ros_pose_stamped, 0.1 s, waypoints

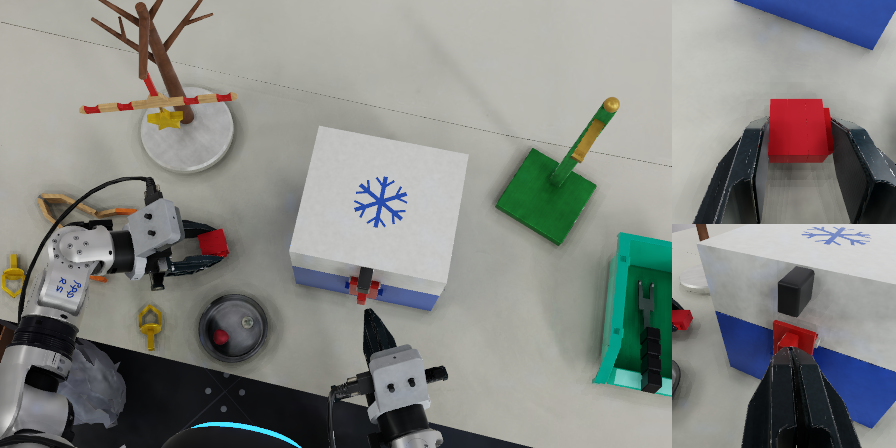R 239 -61 115, 89 42 -19, 43 -90 -1, 0. L 314 148 25, 36 -79 -50, -90 -44 4, 32. Camera 74 -52 946, 30 6 -95, 18 -98 0
right_pose: {position: {x: 0.2390, y: -0.0607, z: 0.1154}, orientation: {x: -0.754, y: -0.168, z: -0.619, w: 0.143}}
right_gripper: {position: 0.0000}
left_pose: {position: {x: 0.3143, y: 0.1477, z: 0.0254}, orientation: {x: 0.739, y: -0.453, z: 0.415, w: 0.278}}
left_gripper: {position: 0.0321}

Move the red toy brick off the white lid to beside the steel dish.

right_pose: {position: {x: 0.2390, y: -0.0607, z: 0.1154}, orientation: {x: -0.754, y: -0.168, z: -0.618, w: 0.146}}
left_pose: {position: {x: 0.3142, y: 0.1467, z: 0.0157}, orientation: {x: 0.733, y: -0.459, z: 0.417, w: 0.280}}
left_gripper: {position: 0.0000}
